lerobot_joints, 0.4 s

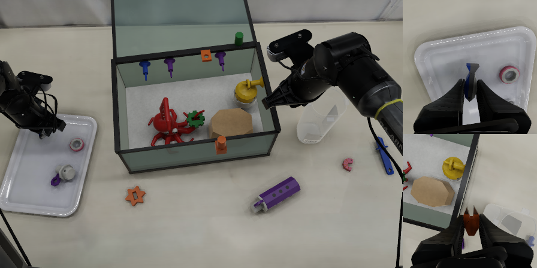R joints 17 98 -80 -1 61 -5, 369 -177 202, 25 9 -96, 40 -92 2, 20. L joints 15 121 -79 -3 54 35, 377 387 55, -2 -1 -100, -32 -95 2, 17. Camera 3 4 852, 40 1 -92, -2 -100 -1
{"right_j1.pos": 17.4, "right_j2.pos": 97.7, "right_j3.pos": -79.9, "right_j4.pos": -0.7, "right_j5.pos": 60.7, "right_j6.pos": -5.5, "right_grip.pos": 20, "left_j1.pos": 14.7, "left_j2.pos": 120.8, "left_j3.pos": -79.3, "left_j4.pos": -3.1, "left_j5.pos": 54.2, "left_j6.pos": 34.7, "left_grip.pos": 17}

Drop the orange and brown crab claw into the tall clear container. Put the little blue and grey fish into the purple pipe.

{"right_j1.pos": 9.7, "right_j2.pos": 95.4, "right_j3.pos": -75.6, "right_j4.pos": -0.3, "right_j5.pos": 59.5, "right_j6.pos": -4.4, "right_grip.pos": 0, "left_j1.pos": 14.7, "left_j2.pos": 120.8, "left_j3.pos": -79.3, "left_j4.pos": -3.1, "left_j5.pos": 54.2, "left_j6.pos": 34.7, "left_grip.pos": 0}
